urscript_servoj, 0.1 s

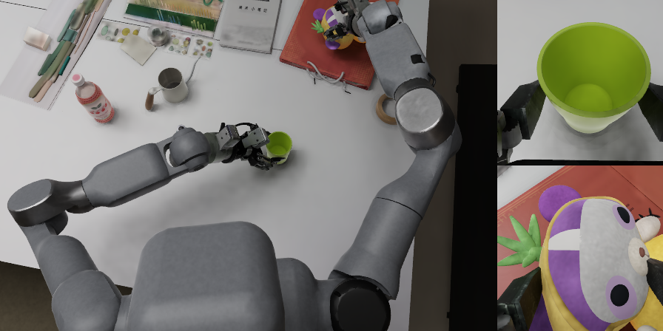R joints -144 -57 77 39 94 -27 -22, 809 -366 80, 58 10 -81, 42 -89 19, 82. L joints 3 -57 50 -105 -55 34 8, 432 -148 62, 21 -76 -61, -96 -27 0, 70. Camera 22 -45 1159, 31 -1 -95, -7 -100 -1
servoj([-2.5219, -0.9931, 1.3518, 0.6872, 1.6464, -0.4724, -0.3765]) # right
rq_move(17) # right
servoj([0.0496, -1.0007, 0.8811, -1.8310, -0.9670, 0.5931, 0.1350]) # left
rq_move(52) # left

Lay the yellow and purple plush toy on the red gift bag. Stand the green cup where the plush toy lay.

servoj([-2.5258, -0.9936, 1.3558, 0.6846, 1.6488, -0.4668, -0.3741]) # right
rq_move(133) # right
servoj([0.0226, -0.9979, 0.9135, -1.8266, -0.9797, 0.5795, 0.1250]) # left
rq_move(172) # left
